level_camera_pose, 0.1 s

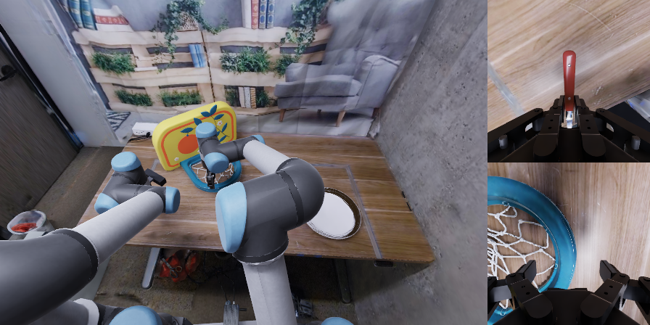R -135 816 647, 0 100 0, -2 0 -100, 85. L -361 800 475, 0 100 0, 85 0 -53, 13. Camera 907, 0 73 68, 100 0 0
R466704412500600500498500400085 L410700369500600500585500447013

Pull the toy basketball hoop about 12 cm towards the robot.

R465707412500600499496500400078 L410700369500600500585500447000
